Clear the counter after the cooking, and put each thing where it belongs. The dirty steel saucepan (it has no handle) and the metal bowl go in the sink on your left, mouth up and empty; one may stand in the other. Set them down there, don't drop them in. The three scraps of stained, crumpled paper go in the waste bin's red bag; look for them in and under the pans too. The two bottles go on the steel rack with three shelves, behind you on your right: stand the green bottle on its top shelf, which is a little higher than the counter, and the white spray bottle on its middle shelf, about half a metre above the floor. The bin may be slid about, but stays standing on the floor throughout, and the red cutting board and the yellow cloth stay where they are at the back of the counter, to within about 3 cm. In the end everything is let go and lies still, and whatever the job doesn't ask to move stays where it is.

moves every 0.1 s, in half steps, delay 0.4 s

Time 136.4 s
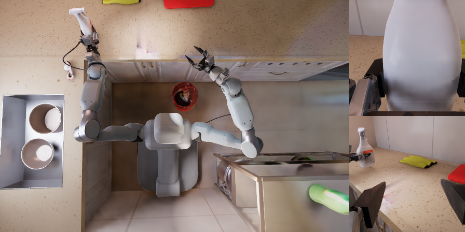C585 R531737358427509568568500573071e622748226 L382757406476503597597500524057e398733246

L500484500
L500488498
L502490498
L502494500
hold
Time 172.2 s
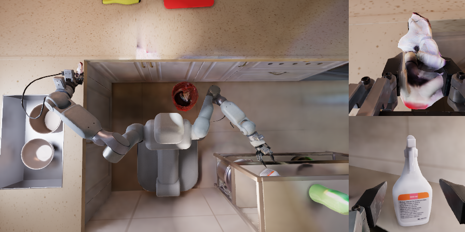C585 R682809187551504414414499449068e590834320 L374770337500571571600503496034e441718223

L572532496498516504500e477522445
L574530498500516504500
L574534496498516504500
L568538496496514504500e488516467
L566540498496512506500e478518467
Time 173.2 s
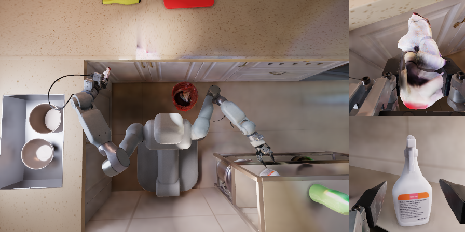C585 R682809187551504414414499449068e590834320 L408786336514575565595508470034e438724206

L566546500496512506500
L562548502496510508500e488502499
L562552502496510508500e480502503
L566550502496512506500
L562548504496510506500
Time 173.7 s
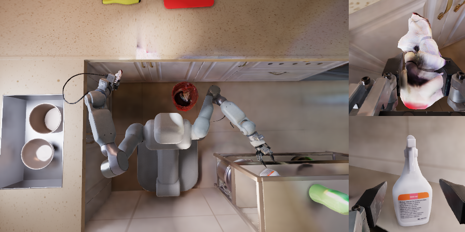C585 R682809187551504414414499449068e590834320 L421796336516577561592511463034e436725204

L560552503494510508500
L560554503493510510500e479492525
L558554503494510508500e470494526
L562552502496512506500
L560554501496510508500
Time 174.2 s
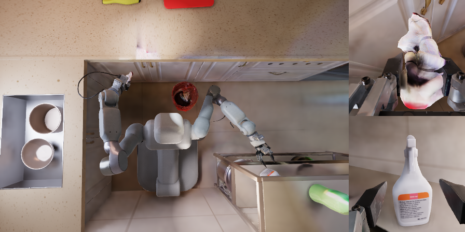C585 R682809187551504414414499449068e590834320 L435807337516580558588515455034e435724207

L558554499494510508500e490486543
L556556499494510508500e477488551
L560554501496510506500
L560556499496510508500
L556556499494510508500e492488566
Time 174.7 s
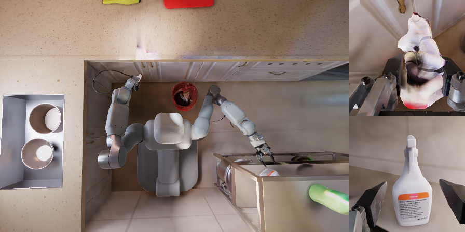C585 R682809187551504414414499449068e590834320 L449820339514583553583519448034e433721216

L556556499494510508500e478492573
L558554497494510504500
L558554497494512504500
L556556497496510506500e497498582
L556554497496510506500e487504589
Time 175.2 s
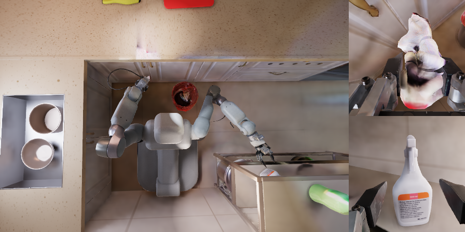C585 R682809187551504414414499449068e590834320 L462832340513586549578522442034e432718230

L560554493494510504500
L558554497494510504500
L556552499494510504500e503514592
L556552497494508502500e488522598
L560554493494508500500
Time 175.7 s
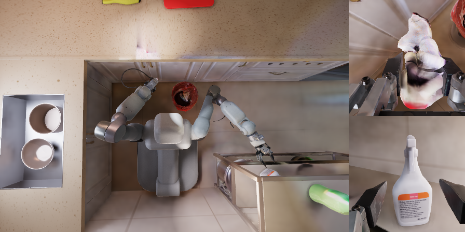C585 R682809187551504414414499449068e590834320 L476845340513589545573522435034e431717249

L558554493496510502500
L556552495494510502500e509532591
L556552495494508500500e493544596
L558552493494508498500
L559554491494508498500
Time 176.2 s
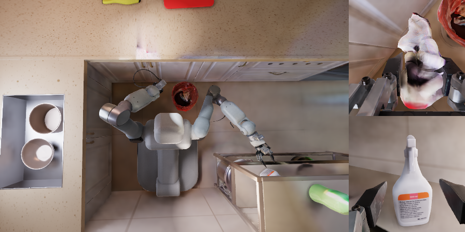C585 R682809187551504414414499449068e590834320 L490860340514591539567521428034e435721273

L556554493494508498500e511552583
L554554493494506498500e497562586
L557556489492506496500
L557556489492508496500
L553554491494508496500e508566569
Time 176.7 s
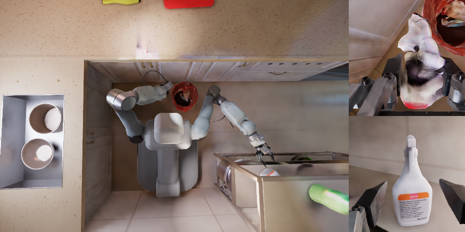C585 R682809187551504414414499449068e590834320 L502871339516592535562518424034e440729290

L550554493494506496500e496576570
L553558487492504494500
L553556489492506496500
L549558491494506496500e507580552
L548558495494504496500e497592554
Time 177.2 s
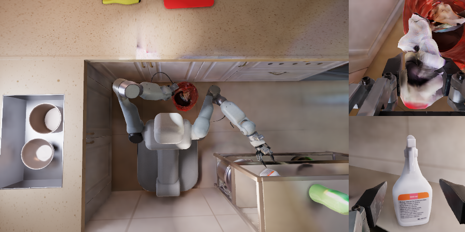C585 R682809187551504414414499449068e590834320 L515885337521594529558512419034e443744308

L547562487492502494500
L549560491494504496500
L544562493494504496500e512584535
L542562496496504496500e502594534
L534566494
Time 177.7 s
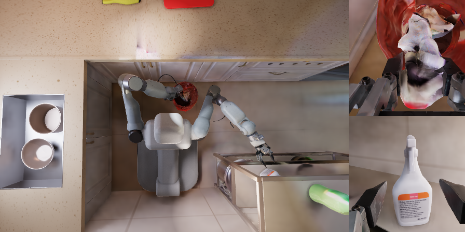C585 R682809187551504414414499449068e590834320 L526899335525594522555505416034e445763321

L532568494496500498500
L526568495e507588518
L520570503e495596516
L516574501
L514572505
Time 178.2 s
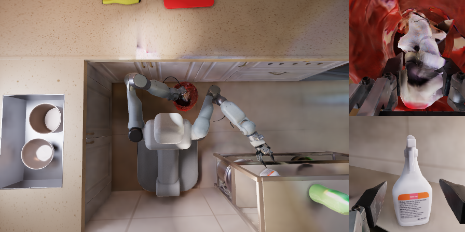C585 R682809187551504414414499449068e590834320 L536915333529594518552501415034e449782328

L510568505e500580502
L510558505e488580499
L508548502
L510534503
L508528502
